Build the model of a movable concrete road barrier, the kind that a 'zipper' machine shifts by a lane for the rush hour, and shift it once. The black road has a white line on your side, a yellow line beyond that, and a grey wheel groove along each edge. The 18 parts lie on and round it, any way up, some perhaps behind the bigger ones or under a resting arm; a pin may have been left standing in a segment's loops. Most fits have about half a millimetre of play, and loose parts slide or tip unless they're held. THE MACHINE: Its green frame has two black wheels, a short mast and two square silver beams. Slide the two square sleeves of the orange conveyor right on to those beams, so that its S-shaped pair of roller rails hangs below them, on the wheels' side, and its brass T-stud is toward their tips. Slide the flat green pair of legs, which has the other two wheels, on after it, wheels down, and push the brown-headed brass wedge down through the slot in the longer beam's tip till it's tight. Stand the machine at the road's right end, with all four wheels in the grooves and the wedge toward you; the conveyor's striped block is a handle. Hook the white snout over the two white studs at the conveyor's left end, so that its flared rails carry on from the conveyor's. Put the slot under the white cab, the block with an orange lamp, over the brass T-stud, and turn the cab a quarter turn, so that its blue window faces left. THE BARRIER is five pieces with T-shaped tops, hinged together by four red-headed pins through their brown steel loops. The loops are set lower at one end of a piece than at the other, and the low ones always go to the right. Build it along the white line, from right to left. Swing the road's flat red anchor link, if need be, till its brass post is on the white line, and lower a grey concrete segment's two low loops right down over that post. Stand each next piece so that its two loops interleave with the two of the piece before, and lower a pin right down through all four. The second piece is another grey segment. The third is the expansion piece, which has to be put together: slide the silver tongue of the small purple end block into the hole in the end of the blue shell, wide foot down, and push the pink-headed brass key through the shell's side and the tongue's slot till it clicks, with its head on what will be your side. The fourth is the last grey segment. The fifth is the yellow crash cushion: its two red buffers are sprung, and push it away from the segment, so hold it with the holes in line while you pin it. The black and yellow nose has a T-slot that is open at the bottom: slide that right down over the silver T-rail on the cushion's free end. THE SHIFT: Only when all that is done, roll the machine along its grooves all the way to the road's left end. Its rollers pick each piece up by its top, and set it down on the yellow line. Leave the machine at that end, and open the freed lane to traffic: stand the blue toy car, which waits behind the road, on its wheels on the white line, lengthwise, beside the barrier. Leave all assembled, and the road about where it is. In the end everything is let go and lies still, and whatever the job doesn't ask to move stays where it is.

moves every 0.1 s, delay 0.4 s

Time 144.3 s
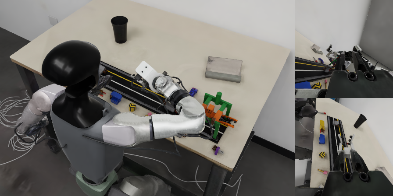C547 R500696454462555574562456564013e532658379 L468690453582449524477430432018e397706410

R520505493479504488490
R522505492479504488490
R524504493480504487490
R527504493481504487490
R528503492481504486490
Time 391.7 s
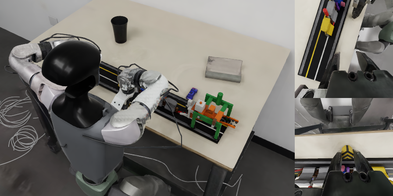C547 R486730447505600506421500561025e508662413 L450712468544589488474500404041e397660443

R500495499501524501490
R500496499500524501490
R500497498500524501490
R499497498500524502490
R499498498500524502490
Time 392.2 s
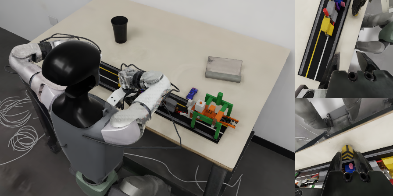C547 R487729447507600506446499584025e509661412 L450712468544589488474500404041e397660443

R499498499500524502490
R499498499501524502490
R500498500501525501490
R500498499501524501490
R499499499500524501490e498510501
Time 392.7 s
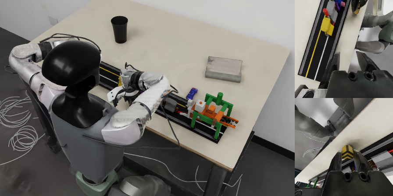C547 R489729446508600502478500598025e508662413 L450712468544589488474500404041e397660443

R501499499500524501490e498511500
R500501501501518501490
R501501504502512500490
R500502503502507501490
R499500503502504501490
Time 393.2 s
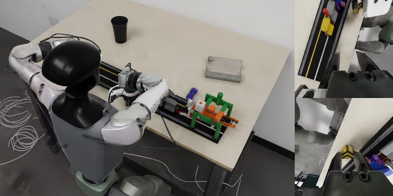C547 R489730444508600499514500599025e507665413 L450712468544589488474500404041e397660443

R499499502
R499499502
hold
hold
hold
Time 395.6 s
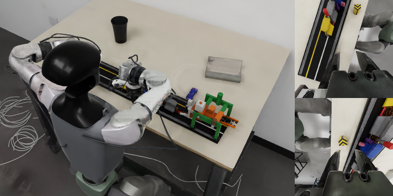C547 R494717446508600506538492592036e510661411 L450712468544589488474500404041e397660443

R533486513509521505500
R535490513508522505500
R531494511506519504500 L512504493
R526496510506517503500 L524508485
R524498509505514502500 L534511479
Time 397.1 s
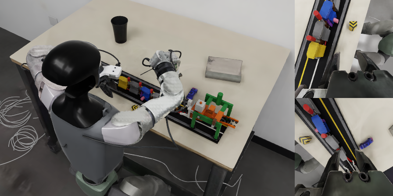C547 R523710456506596526588483543036e519663405 L469718456544589488475500403041e409667452

R514503506505510499500e499501501 L528507488
R517505506506513500500e499502501 L536509482e537521502
R510504504504509501500 L525506489e526516500
R513505505506511500500 L512501497
R515508506508515500500 L503498503
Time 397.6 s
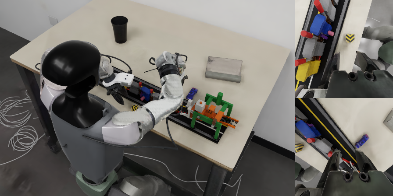C547 R530712458512594532594480526036e519665405 L483722447543589486471499404041e420672455

R516510508510519501500 L502498500
R516509508512520501500 L502498500
R514509508512520501500 L502498499
R511507507512518501500 L502498499
R504503508509512500500 L502498499
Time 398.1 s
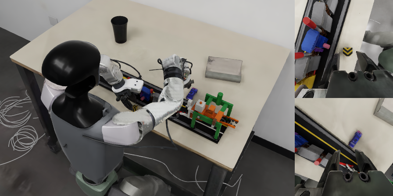C547 R537716459518591537598480502036e519669404 L488724445543589487473499404041e428677456

R503501507508510500500 L502498500
R501501508508510500500 L502499500
R501503507508511501500
R499500507507507501500
R498499507507507501500
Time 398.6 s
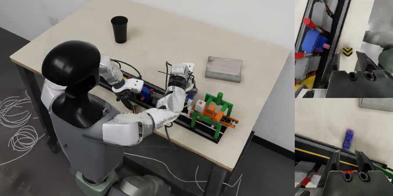C547 R543721460528586542595482474036e519676402 L489724445543589487473500404041e428677456

R498501507508509501500
R497502507508511502500
R497498508506507501500
R497495507504502500500
R497495506
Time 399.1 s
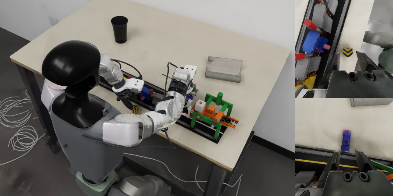C547 R544724460533584544590487458036e518680401 L489724445543589487473500404041e428677456

R497496505
R497496505
R497496505
R497496504
R498497503
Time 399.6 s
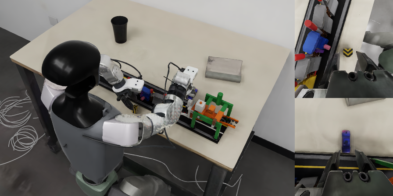C547 R544725461534583545586491451036e517683401 L489724445544589487473500404041e428677456

R499498502
R499499501
hold
hold
hold
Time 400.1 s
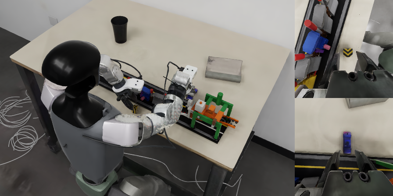C547 R543724462534582546587490452036e517683401 L489724445544589487473500404041e428677456

hold
L500505500
L500509500
L501511501499499500500
L500511501
L500510500
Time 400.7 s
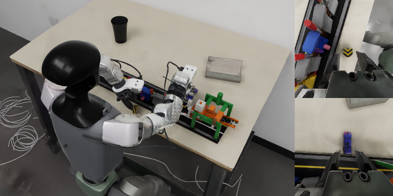C547 R543724462534582546587490452036e517682401 L489724445543589487472500404041e428677456

L500510500
L501510500
L501509500
L500506500
L499504500
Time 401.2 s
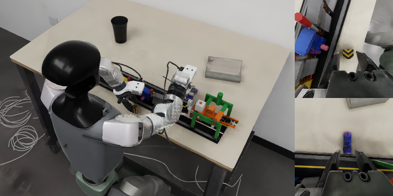C547 R543724462534582546587490452036e517682401 L490728445544589487473499404041e429679455

L498503500
L498502500
L499502500500500500460
L499502500500500500460
L499501500500500500473
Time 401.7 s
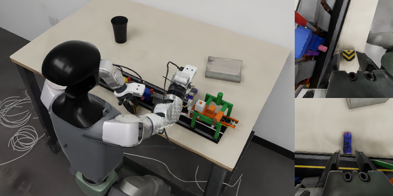C547 R543724462534582546587490452036e517683401 L490730445544589487473499404041e429680455

L499501500500500500476
L498501500500500500476
L499501500500500500476
hold
hold
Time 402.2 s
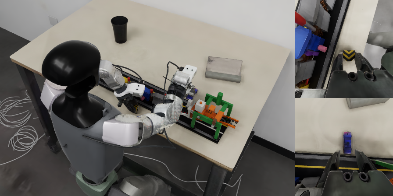C547 R543724462534582546587490452036e517683401 L490730445544589487473499404026e429680455

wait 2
R502505502
R504510504
R507512504500500500500
R509512501
R507508500
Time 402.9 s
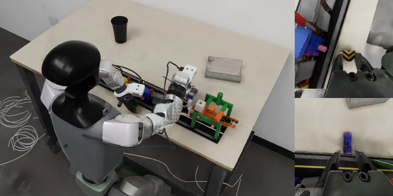C547 R543724462534582546587491452036e517682402 L490730445545588487473499404026e429680455

R505507500
R505507500
R506508500
R506508500
R506506500
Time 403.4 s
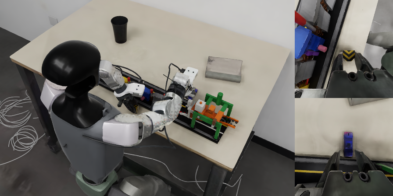C547 R544728464532582547587493452036e516681403 L490730445545588487473499404026e429680455

R505504499
R504502498
R503501498
R503500499
R503502497499500499464
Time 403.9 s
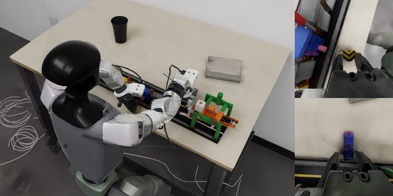C547 R545731464532582547587493452036e515680405 L490730445545588487473499404026e429680455

R503503497499501499464
R502501499500501499474
R502501499500500499474
R501501499500500500474
hold
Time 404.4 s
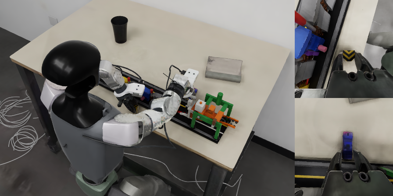C547 R545731464533582547587492452027e515680405 L490730445545588487473499404026e429680455

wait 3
R497488497 L497488503501500501490
R494475495500498500490 L495475506501500502490
R490470495501492500490 L488469515502501504490
R488470498502486500490 L486468520502503503490
R489477496501484499490 L482474525503503504490
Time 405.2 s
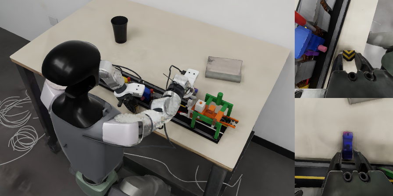C547 R546730463535582546587490452027e516680403 L490730445544589487473499404026e428678455

R487480495500483500490 L482478528504504503490
R484482495500482501490 L483478530504505501490
R485483494500483501490 L485478531504505500490
R483484494501482502490 L486479534503506499490
R481484493501482503490 L486481536502507497490
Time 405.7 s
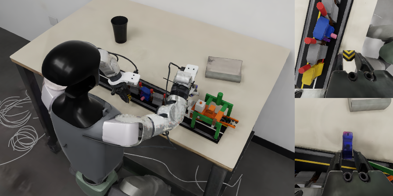C547 R544720460529581551593488466027e521681398 L481721454534593488472498404026e424670456

R481484493501483503490 L486482537502507497490
R478484493501483503490 L486486538501509495490
R477484492501483504490 L487490540500510494490
R477484492502484504490 L486493540500510493490
R475485492502483504490 L491506534499511492490
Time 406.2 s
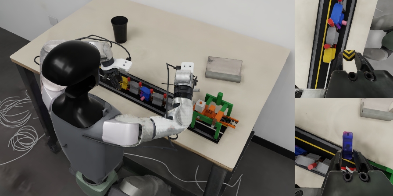C547 R539714456515582556599488490027e526678392 L473715467532594486465498406026e419664455

R471486492502482504490 L497518528498512491490
R473489492502484504490 L500520524499511491490
R467491491503482504490e506492487 L501506519502507493490
R462494489503480505490e505494487 L499495513504503496490
R469496492502484504490 L500491507503501497490
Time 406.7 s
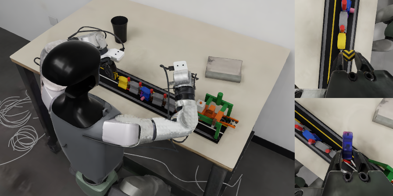C547 R530709451498582557599492515027e529674387 L468719479535590475451494413026e421668456

R467499494502484504490 L502491504502501497490
R467503492502484503490 L503492503502501497490
R468504493502485503490 L503492504502501498490
R468508495502486503490 L503493503
R467512496502486503490 L502495502
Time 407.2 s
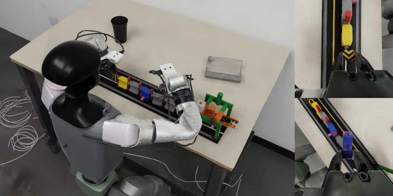C547 R517708446481582555592495539026e531673382 L467723483538589473447497415026e427673456

R466514497502485502490 L501497501
R469516499502485501490
R474518501501487501490
R478518502501489501490
R483514503501492501490
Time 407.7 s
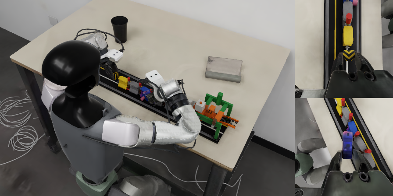C547 R503715442466581548580498559026e530676382 L468721484538589474446499416026e427673456

R487511503502494501490
R492505503502497501490
R496504504
R497504505502499501490
R497506505
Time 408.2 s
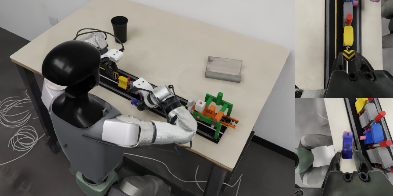C547 R493723441459582540569499572026e528680384 L468721484539589474446499416026e427673456

R497505505
R497505504501500501490
R498504505
R498504505502500501490
R499501505 Le500495501
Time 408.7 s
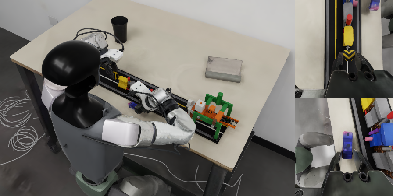C547 R492727441458582539567499574026e528682385 L468721484539589474446499416026e427673456

R499498505 Le500495501
R499496505
R499497504 L497503501
R499496504 L498501501
R499496504 L498501501
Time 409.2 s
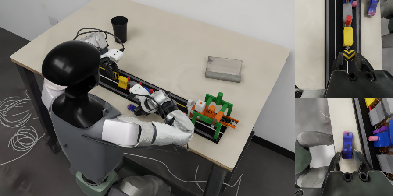C547 R491729441458582539566499575026e527683385 L469720484538588474445499417026e428672456

R500496504
R500497503
R500498502
hold
hold
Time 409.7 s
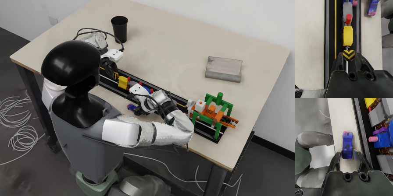C547 R491729441457581540566499575026e527683385 L468721484538589474446498416026e428672456

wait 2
R500501500 L503500499
R500503500 L506501497500499500490
R500503500 L506502496
R500504500 L506503496
R500505499 L505502497
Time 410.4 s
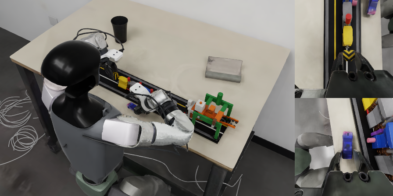C547 R491728442457581540567498574026e527683385 L468721484539589474446499416026e427672456

R500505499 L504501498
R500504499 L502501498
R500502499
R500502498
R500502498
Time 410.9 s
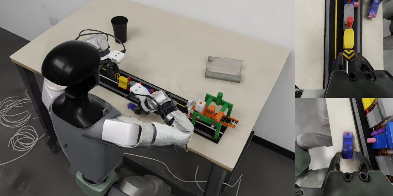C547 R491729442457580541567498574026e526684385 L470722483539589474447499415026e427672456

R500502498
hold
hold
hold
hold
hold
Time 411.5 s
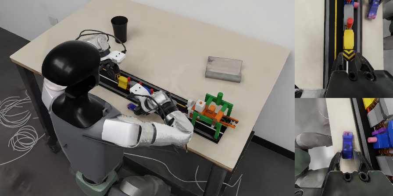C547 R491730442457581540567499574026e526684385 L470722483539589474447499415026e427672456

L501501499
L501502498
L501502498
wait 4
L499503500
L499504500
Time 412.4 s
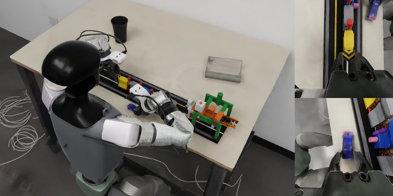C547 R491730442457581540567498574026e526684385 L471722482539589475447499415026e427672456

L500505500
L501505500
L501505501501500499490
L500507500
L500507500
L500506500
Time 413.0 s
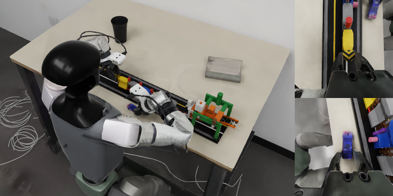C547 R491730442457581540567498574026e526684385 L471723482539588474447499416026e427672456

L500502499
hold
hold
L499504500
L499507500
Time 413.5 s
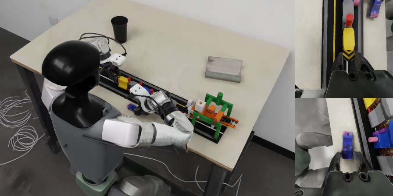C547 R491730442457581540567498574026e526684385 L471725482540588474447500415026e427673456

L500507500
L500507501
L500507501
L499506501500500501490
L499503501
L499502501
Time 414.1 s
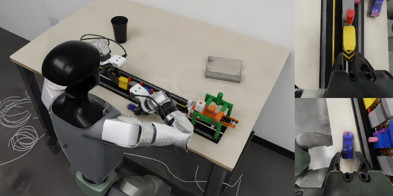C547 R491730442457581540567498574026e526684385 L471727482540588474447499415026e428674456

L499502501
L499502501
hold
hold
hold
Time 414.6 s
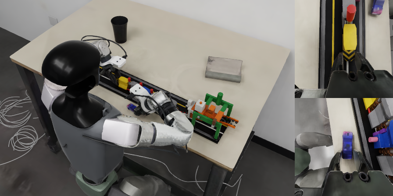C547 R491730442457581540567498574026e526684385 L471728482540588474446499416026e429675456

R500500500500500500514 L500501500501499501514
R500500500500500500510 L500501500500499501512
R500500500500500500508 L499501499500500500510
hold
L499498500
hold
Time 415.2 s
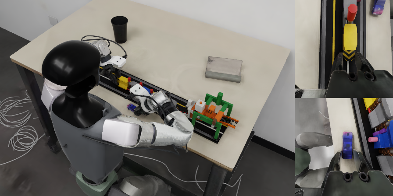C547 R491730442457581540567498574036e526684385 L471729483539589476449499414036e429675456

R505486498 L498485502
R510472495500501500500 L495471504500499498500
R521466496501506501500 L494470505499495495500
R525468499502511502500 L497478503497491492500
R531472501503514502500 L500482501497489490500
